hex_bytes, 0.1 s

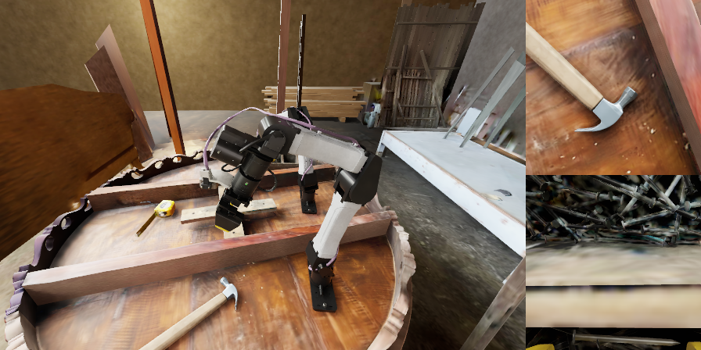R 61 576 1270, -15 99 0, 5 1 100, 49. L -90 358 452, -47 88 3, 9 1 100, 94. Camera 663, 0 48 88, 100 0 0

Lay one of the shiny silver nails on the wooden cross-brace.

8017FE7F780080080077B800800800800800800000
